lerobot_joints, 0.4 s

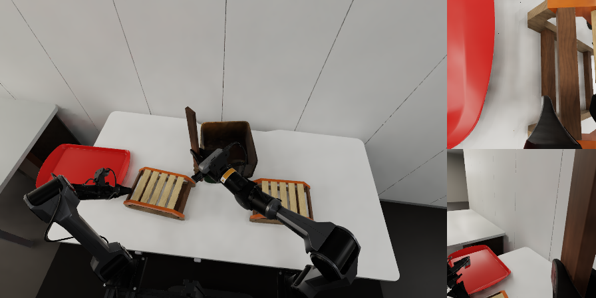R joints 52 91 -61 -1 -26 -2, 320 83 387, 62 78 2, 78 -62 4, 10. L joints 48 121 -54 -55 64 86, 288 396 74, 38 -64 -66, -8 -74 67, 42. Camera -87 -25 1022, 56 2 -83, 9 -100 3
{"right_j1.pos": 52.4, "right_j2.pos": 91.1, "right_j3.pos": -60.9, "right_j4.pos": -1.1, "right_j5.pos": -25.8, "right_j6.pos": -2.3, "right_grip.pos": 10, "left_j1.pos": 48.5, "left_j2.pos": 120.9, "left_j3.pos": -54.1, "left_j4.pos": -54.6, "left_j5.pos": 64.0, "left_j6.pos": 86.2, "left_grip.pos": 42}

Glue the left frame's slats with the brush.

{"right_j1.pos": 45.1, "right_j2.pos": 86.6, "right_j3.pos": -58.8, "right_j4.pos": -11.1, "right_j5.pos": -22.5, "right_j6.pos": 8.2, "right_grip.pos": 0, "left_j1.pos": 51.5, "left_j2.pos": 110.4, "left_j3.pos": -50.9, "left_j4.pos": -54.2, "left_j5.pos": 63.6, "left_j6.pos": 86.3, "left_grip.pos": 42}
